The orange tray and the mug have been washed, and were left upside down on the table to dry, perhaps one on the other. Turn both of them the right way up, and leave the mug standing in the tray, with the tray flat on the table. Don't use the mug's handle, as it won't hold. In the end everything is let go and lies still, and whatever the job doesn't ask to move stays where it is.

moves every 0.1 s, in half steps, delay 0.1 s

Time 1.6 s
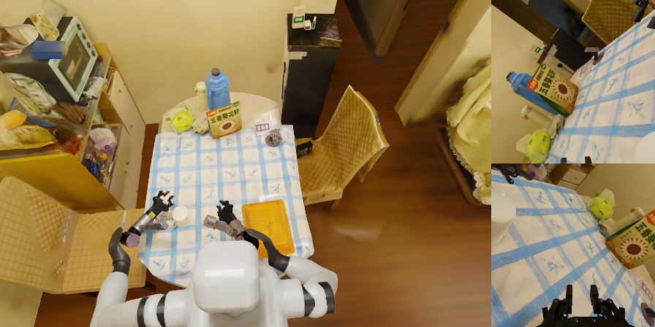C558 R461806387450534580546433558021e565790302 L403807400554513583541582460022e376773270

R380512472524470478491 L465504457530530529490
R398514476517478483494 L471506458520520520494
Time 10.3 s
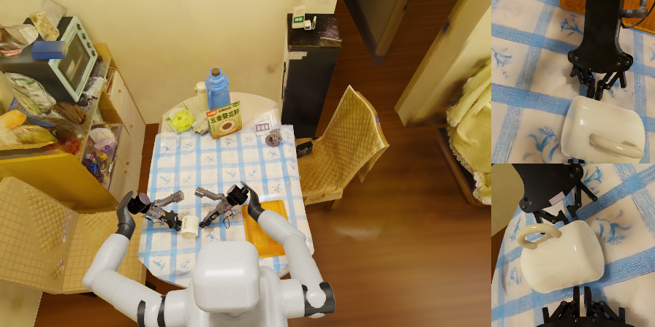C558 R439834372429565472515553584006e537770335 L414834373551586497527481406006e372755299

R521492494 L486494499
R530482498 L478478502e488470503
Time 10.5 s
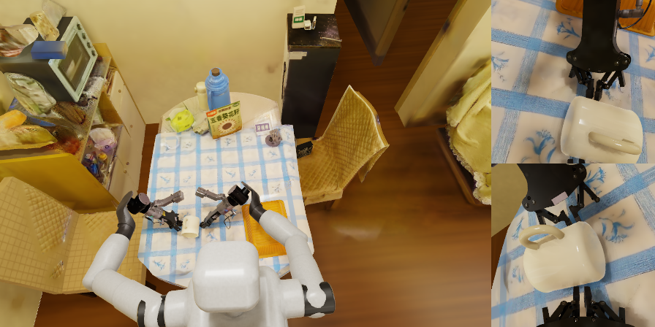C558 R440833371429564471513552584007e539771334 L415833373553585496525480405007e372755299

R538472501 L476462504e484460503
R559450509508492501500 L492432505502500500500
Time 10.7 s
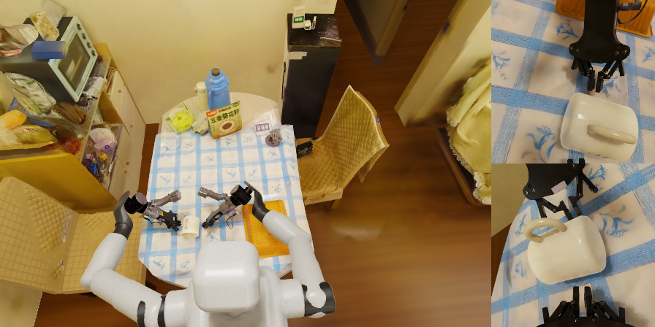C558 R443831371429564471513553584007e543771334 L412831373554584496525479405008e371752299

R581438513516484501500 L512408503504502496500
R601438522530472498506 L536396505507502493506
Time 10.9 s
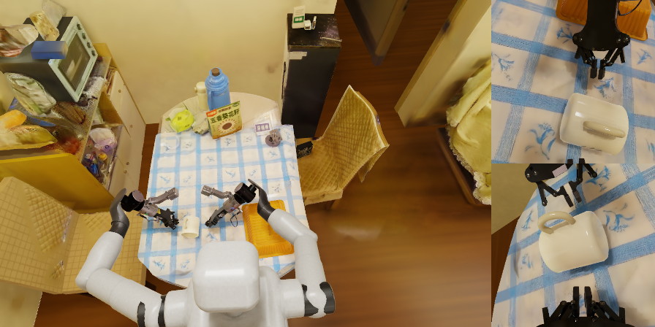C558 R449826371429564470509550586007e549770335 L412824373554584496525480405008e369749298

R606440523538464499506 L550396504509502493506
R604448523540460499508 L560412501509504491508e487464493
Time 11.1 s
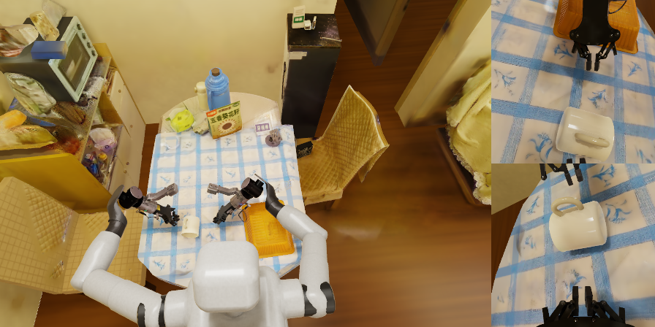C558 R459820373433568470499540592010e558765337 L416814373556583498525481405011e367746297

R603456522540458497505e573428514 L562424499509504491505e488466495
R597464518542458497506e570430508 L558444497509504493506
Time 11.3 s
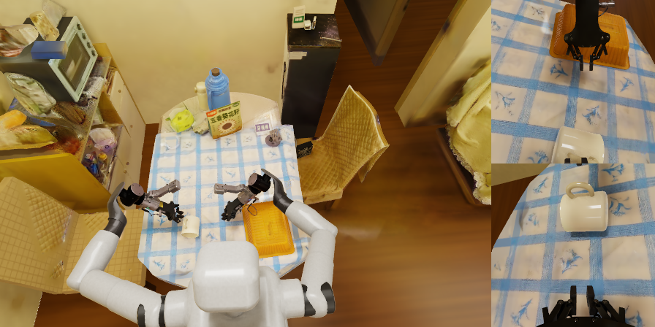C558 R470815375437572470485527595015e566759338 L423805373559580500523483404015e366743296

R599468518542460497500 L564448497509504491500
R597474514540458497506 L564458497509502491505
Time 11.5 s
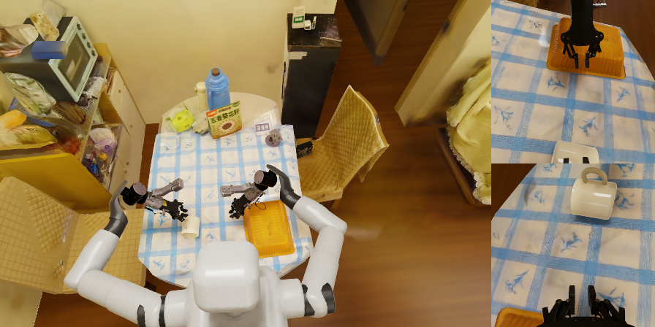C558 R479812377442576472470512595018e572753339 L429800373562579501521485404019e366741296

R593478514540458499500 L566464497509502491500
R591482512542458499506e562444479 L569476494509504489505
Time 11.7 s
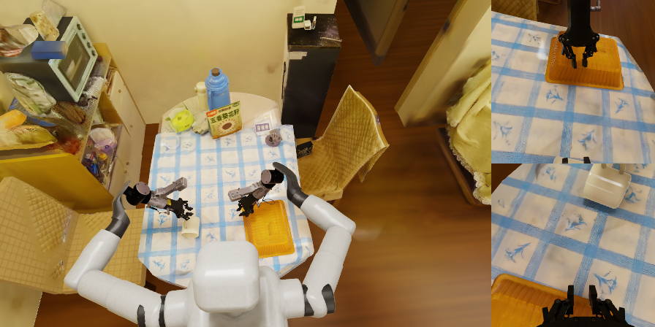C558 R489810378446581475456498590021e578749337 L435796373564577503521487403021e366741296

R592484508540460497500e564442475 L571484494509504489500
R596486508540460497506 L571492492507504491505e503504506
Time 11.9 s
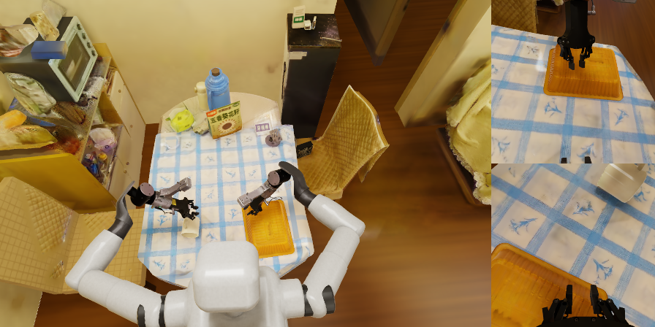C558 R498808379450584479442485580024e584744335 L442794373567574505519489402024e366742297

R594490508542458499500 L571496490507504491500e505506508
R594496506540460499506 L571506490509504491505
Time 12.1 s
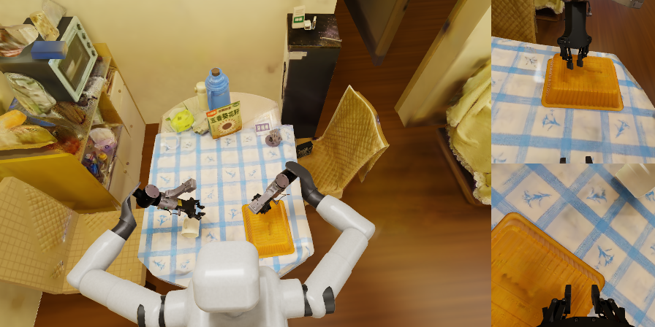C558 R507807380453587485431474567027e590740331 L449793372570571507518491402027e366743297

R592498502540460499500 L573514488507504489500
R592502500540460499506e553470444 L575522488507504489506
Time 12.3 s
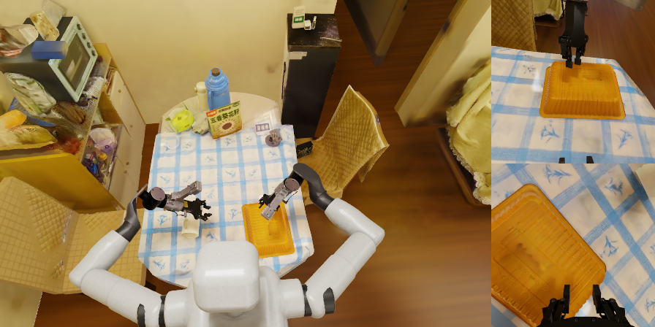C558 R516806381455589491421465551030e596738326 L456794372572569508517494402029e367745298

R593506498538460499500e549476440 L577528488507504489505
R599512496538460497507 L580542484507504489507
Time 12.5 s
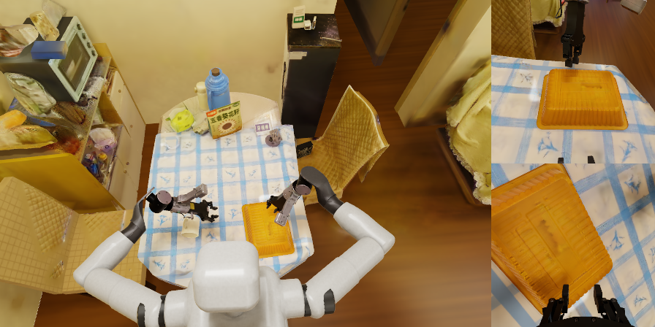C558 R525807382456590498415459532034e601736320 L463796371575566510516496401033e369748299

R601518492538460499505 L582554481505504490505
R601528486532464501505 L582572479505504492505
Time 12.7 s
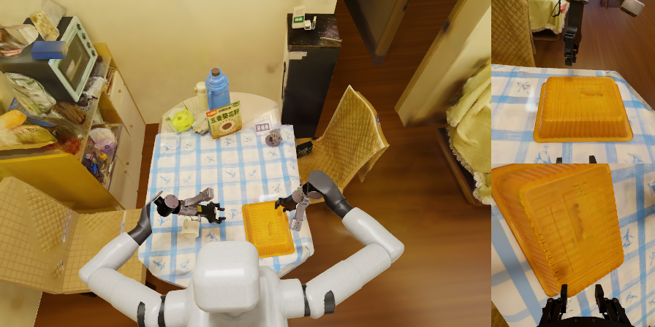C558 R535808382456590505411456512037e606734314 L471800370577563511515499401037e371751301

R600536484528470500500 L582582481505502490500
R578538484516484499500 L562582483500502494500
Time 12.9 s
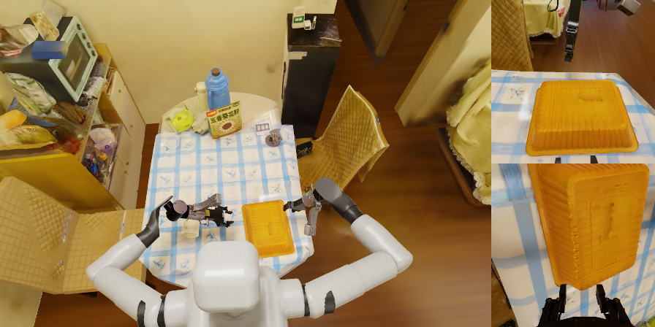C558 R544811381455589510411456494040e609734307 L479807369579560512514501401040e374756302

R559538485504494498500 L545574486
R533528493 L525546494e522532500
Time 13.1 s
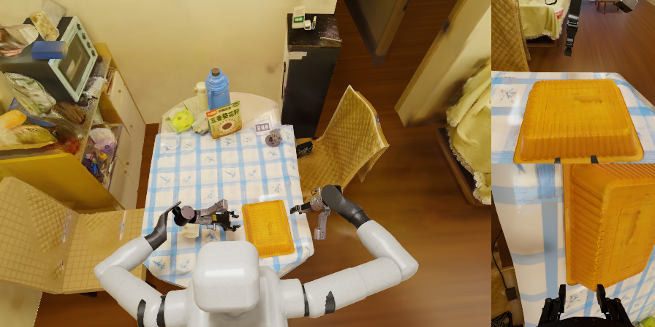C558 R552814380455588512411456487041e611734303 L485815368580559512514501401040e378761303

R516518497 L512528495e512522495
R506510498 L504510500
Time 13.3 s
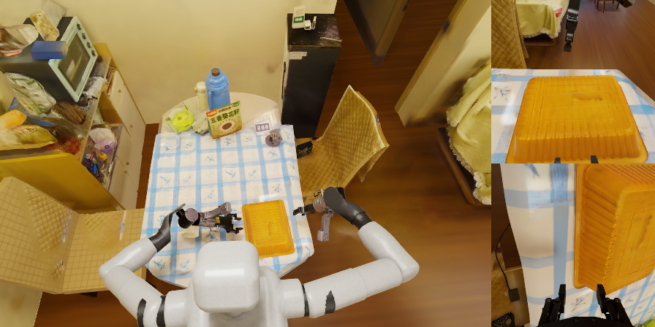C558 R554817379455589512411457487041e611734302 L487820367580559511513500401040e380764304

R502506498
hold
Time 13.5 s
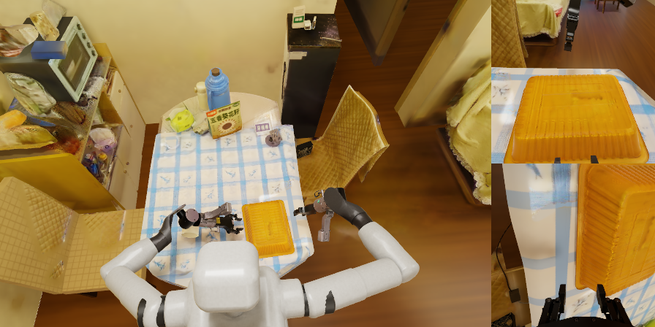C558 R555817379455589512411457487041e611734302 L487821367580559511513500401040e380764304

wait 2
R500508500 L500506500
R500514500 L500512500
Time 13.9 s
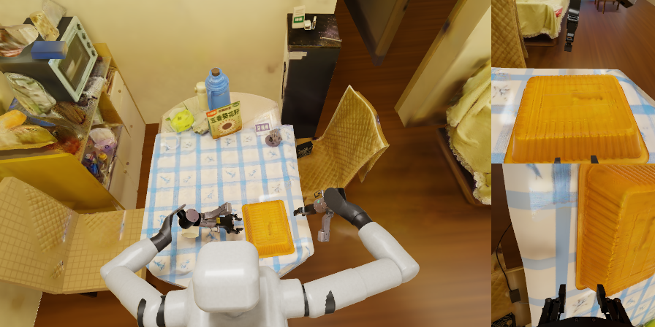C558 R555818379455589512411457487041e611734302 L487821367580559511513500401040e380764304

R494538500 L502538498
R490560497500498502500 L506560497500498500500
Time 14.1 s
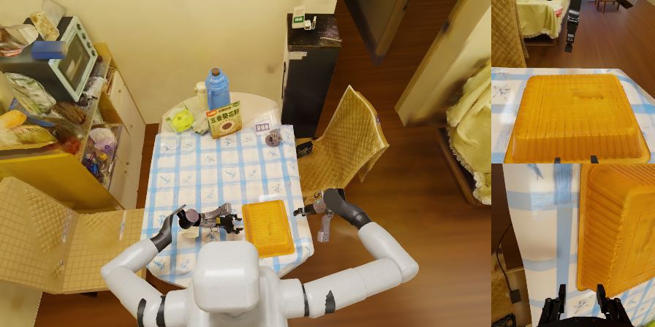C558 R555820380455589513411457487041e611735302 L487822367580559511514501401040e381765303

R481572492 L514574495
R475574492 L524574496
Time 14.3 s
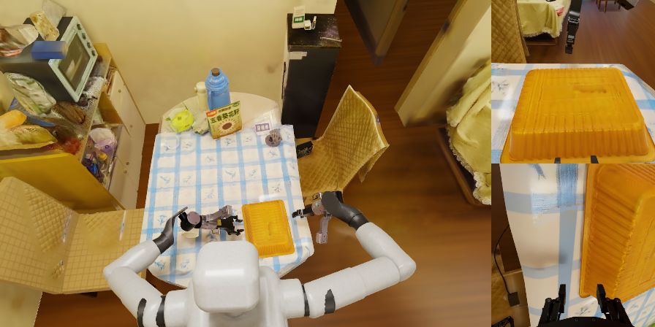C558 R553826380455588513411456486041e610737304 L488829367580559512514501401040e383767304

R471550492 L528552498
R471526492 L526528498
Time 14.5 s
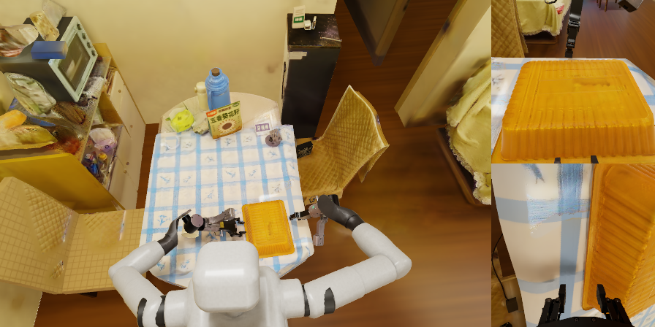C558 R551832379455588512411456486041e609739306 L491835367580559512514501401040e386770304

R472508496 L522510502
R470502494 L518504501
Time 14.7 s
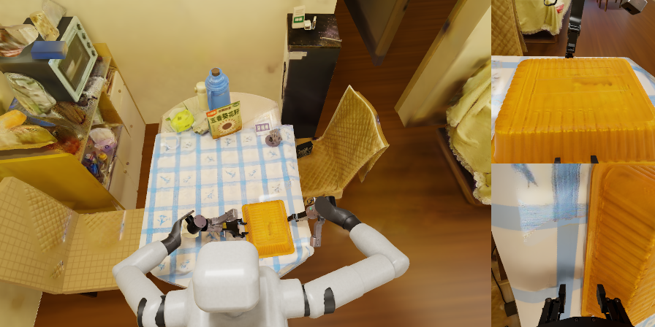C558 R548834379455588512411456487041e608740307 L493837367580559512514501401040e388771305

R476500494 L514502501
R472500494 L514502499
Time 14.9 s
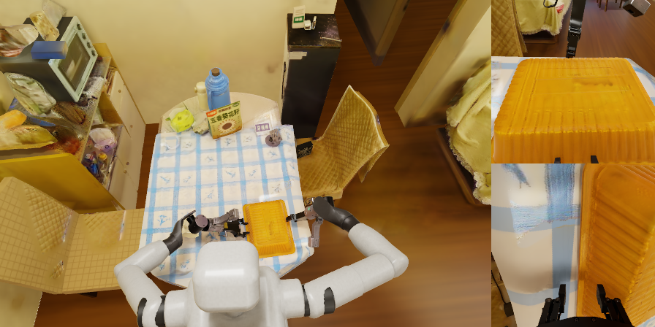C558 R548835379456589513410457487041e608740307 L494837368580559512515501401040e389772306

R471496492 L512502497
R467494489500496506500 L512500495
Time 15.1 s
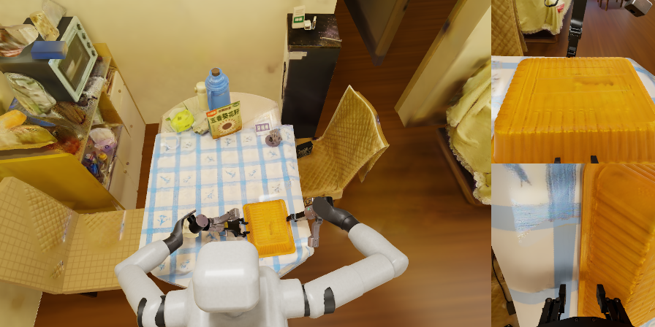C558 R548835379457589513410459488040e608740307 L494837368580559512515501401040e389772306

R465484489499496512508 L510500495
R465472489497496518509 L508500495
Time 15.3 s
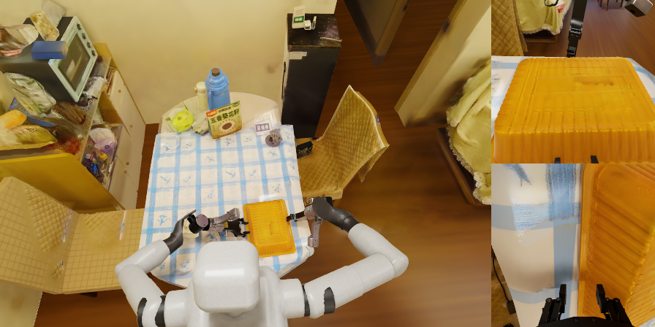C558 R548835379457589514410459488040e608740307 L494837368580559512515501401040e389772306

R457454486494496530515 L504500494
R449442488495496538513 L501500492
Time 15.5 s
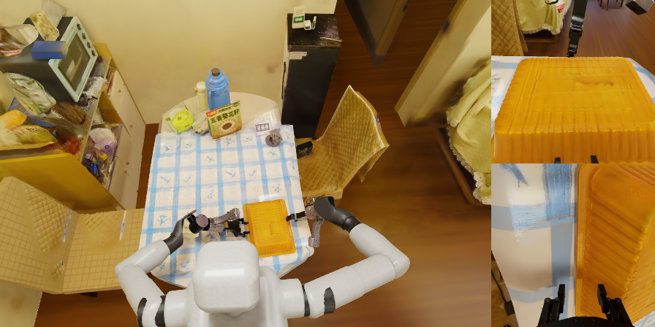C558 R547833379453587513412454488044e609740306 L494837368580559513515501401041e389772306

R435434487494496544510 L497500492
R427432484492494548506 L499498490
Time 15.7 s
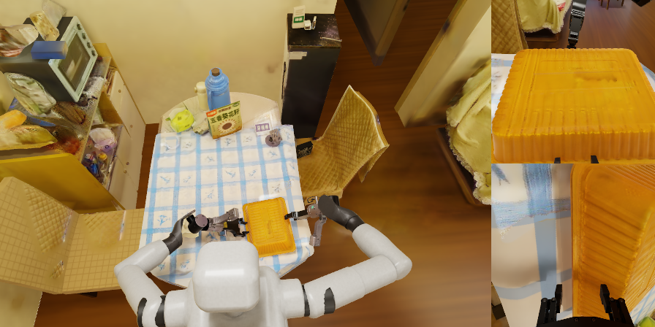C558 R545827379443581512418444489051e609739305 L493838369579560513516501401041e388772306

R425438480490496549500 L503494488
R433448480490496545500 L505492488
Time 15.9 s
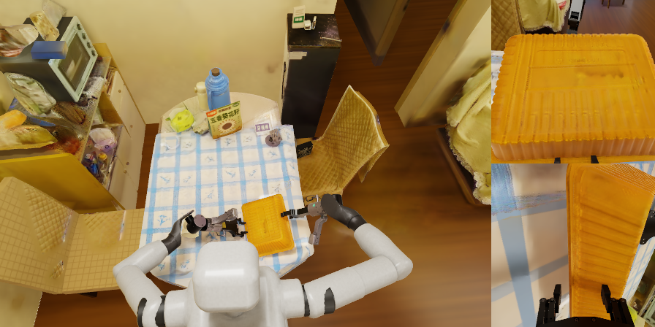C558 R537818378426567510432427490054e609739305 L491839369579560513516501401041e388771305

R437454481490496543490 L505490488
R439454481493496542489 L505490488
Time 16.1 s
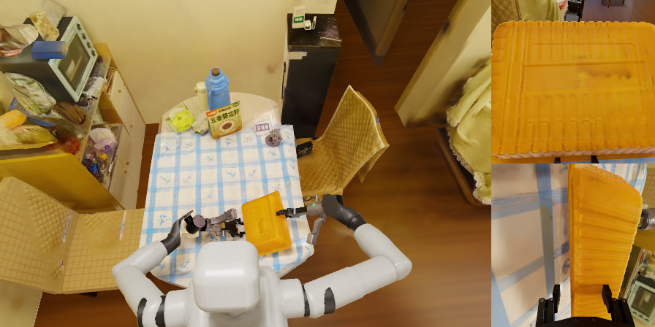C558 R532813377419558508442419491054e609740305 L490839368579560513516501401041e387771305

R441460483493498542482 L503490490
R443462487493500542488 L501492492
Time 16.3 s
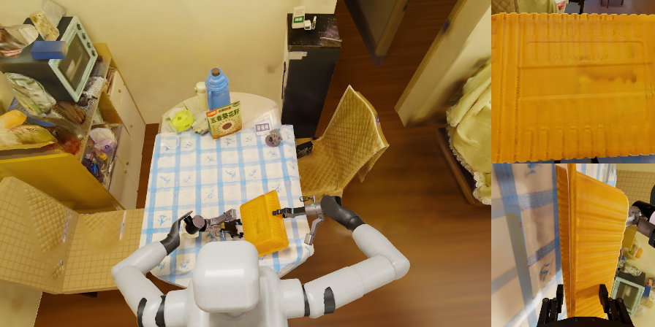C558 R526808375411544506455411492045e608741306 L490838368579560513515501401041e387771305

R445466489493500542484 L497494494
R445468491493500542490 L494496496
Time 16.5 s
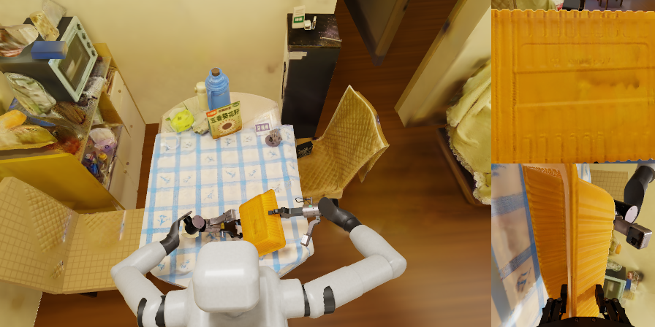C558 R519803374404526505473404495033e606745308 L490838367580559512515501401041e386771304

R445474491493500542486 L492498497
R445476491493498542490 L492498497
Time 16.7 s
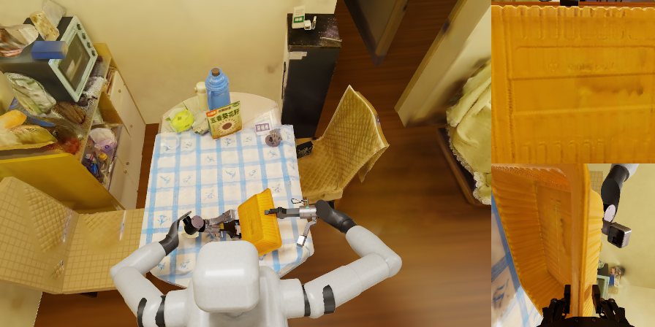C558 R514800373401515505485401497026e605748309 L489838367580559512515501401041e386771304

R456484492493498534489 L494498498
R466490493494500526494 L496498498
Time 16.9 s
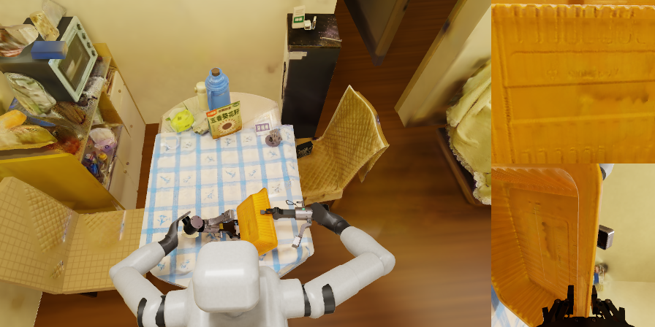C558 R509797373400501504499400499019e602752311 L489838367580559512515501401041e385770304

R482492497497500512483
R492490497498500504485
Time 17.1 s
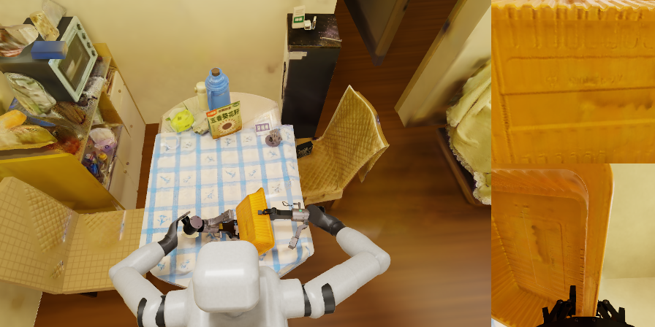C558 R506796372400493504507400501011e600754312 L488838367580559512515501401041e385770304

R500488500500500500493 L500496498
R502490500 L500496498
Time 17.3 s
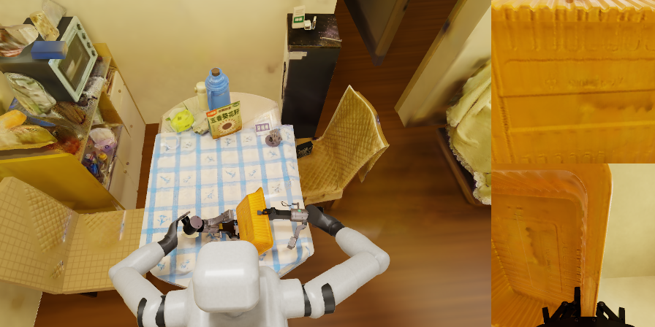C558 R506795372400492504508400501004e600754312 L488838367580559512515501401041e385770303

R502488502 L488492497
R502484502 L478488496
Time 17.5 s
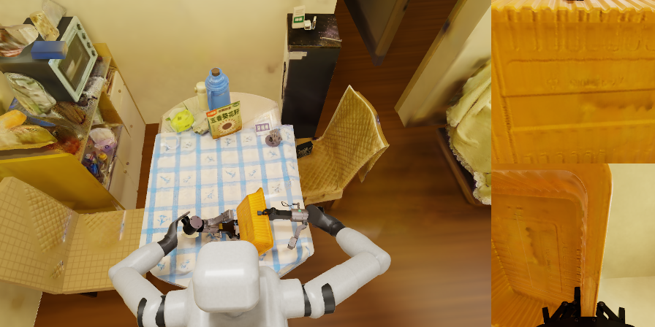C558 R506795372400493504507400501004e601754312 L488837366580559512514500401041e384770303

R502476504 L460480495e474490476
R500470504 L446472494e466482469
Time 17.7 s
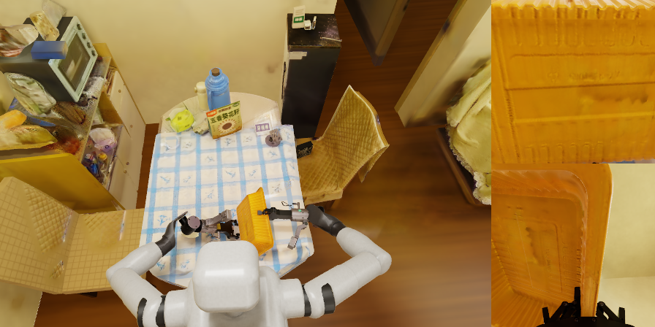C558 R506794372400493504507400501004e601753311 L485836366580559512514500401041e383769302

R500466504 L438472493
R502468502 L440472493
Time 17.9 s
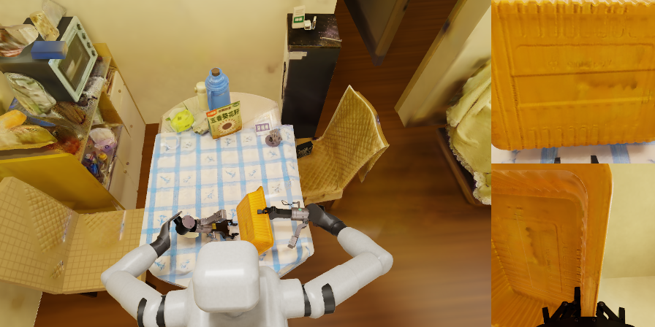C558 R506791372400493504507400502004e602752311 L480833365580559512514500401041e379767299

R502474502 L454478494
R500480502 L468484497
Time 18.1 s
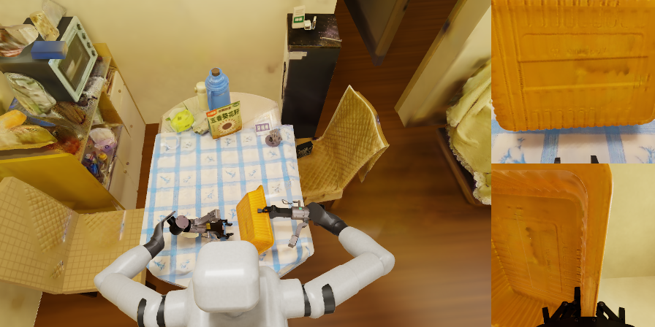C558 R506789372400493504507400501004e603751311 L474830364580559512514500401041e376764297

R500486502 L486490497
R502492502 L496496500
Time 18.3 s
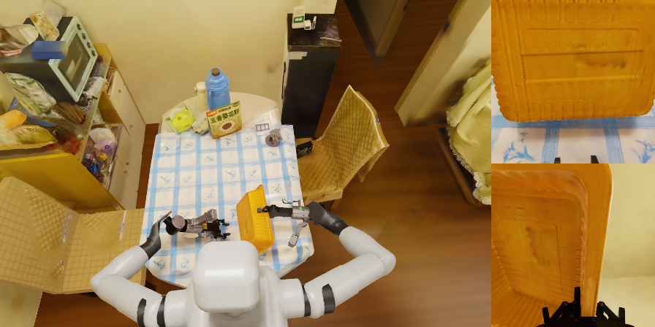C558 R506788372400493504507400501004e603750310 L472829364580559512514500401041e375763295

R502494502
R502494502
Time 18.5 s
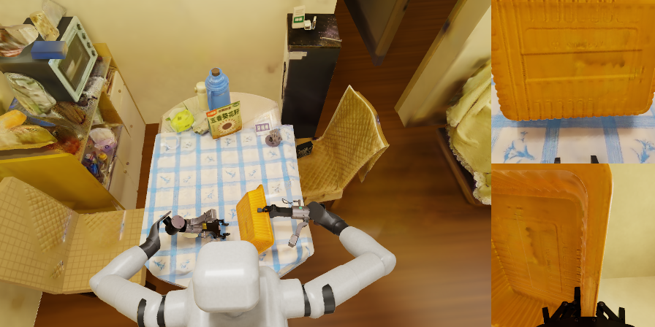C558 R506787372400493504507400501004e603750310 L471829364580559512514500401041e374763295

R500494502
R500494502
R500496502
hold
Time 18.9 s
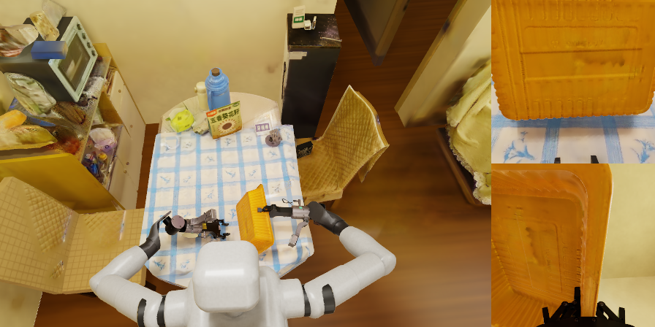C558 R506787372400493504507400501004e603750310 L471829364580559512514500401041e374763295

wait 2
R498494502504498494497 L496498500
R494488503509496491497 L494496500
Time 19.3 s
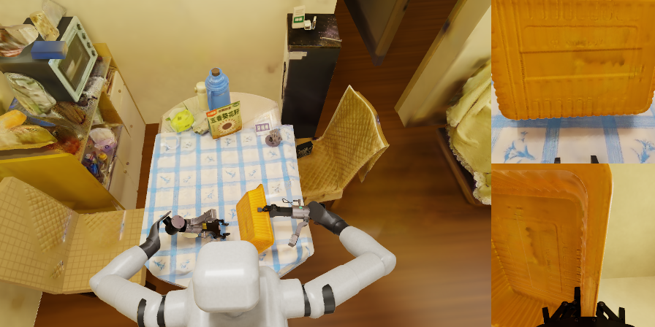C558 R506787372400494504506400501004e603750310 L471829364580559512514501401041e374763295

R486472505520490480497 L484494501502500500500
R479464506527486468497 L476490502504500502500
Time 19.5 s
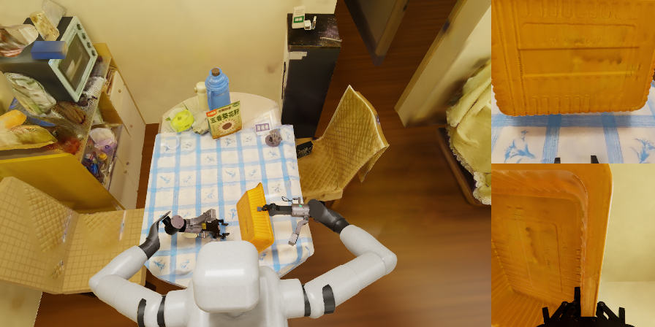C558 R505786372400499501501400497004e604748311 L471828364580559512514501401041e374762295

R477458512533484465497 L468492503511498507500
R475466512535482465497 L466494503519498510500
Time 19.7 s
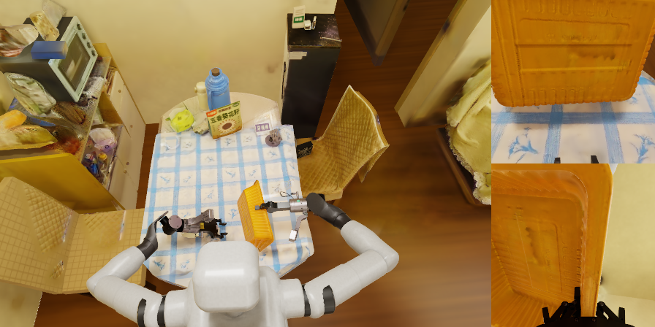C558 R503783373401512496489401487004e604745312 L468828364579559514515503401041e372761293

R475478512535482463497 L462496501529498514500
R473486510535482463497 L460498499535498519500
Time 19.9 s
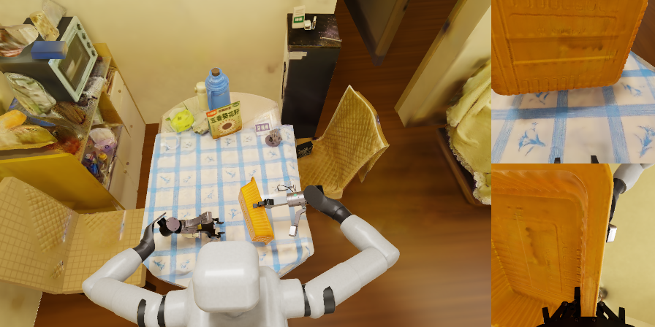C558 R501781374404526493477406474004e604742314 L464827365576561520515513402041e370759291

R473500510535482463497 L458498493538498521500
R471510510535480463497 L457500488542498524500
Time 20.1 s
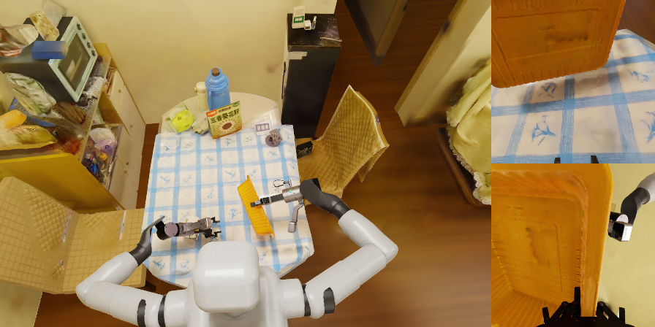C558 R498781376411544491463417458004e602740318 L459826367570564533515532406041e367755286

R471518508533480465497e476472542 L457500484542498524500
R473524508531482464497e475468540 L459500481544498526500
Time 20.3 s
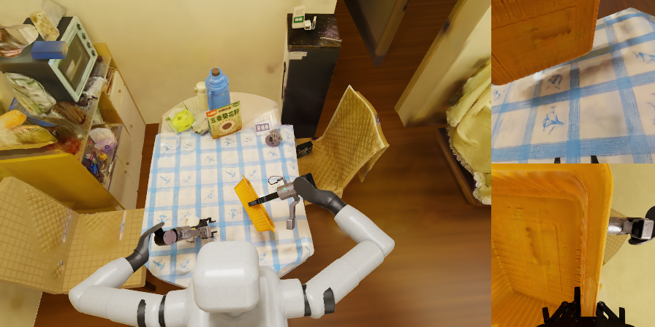C558 R496782376416553491458425449004e600739321 L455826367565563541513545411041e365752283

R477532508531484464497 L460500479544498526500
R475534506529482466497 L460502475544498526500
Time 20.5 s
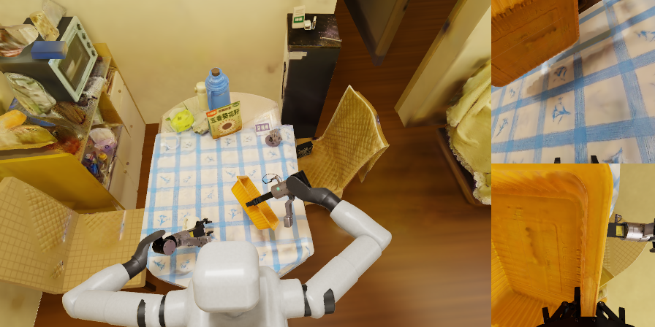C558 R494785378424565493452437439004e598736325 L451825366559561553509561421041e363749278

R476540504527482468497 L460502473544498526495
R476544504529484468497e465474539 L460502471544498526495
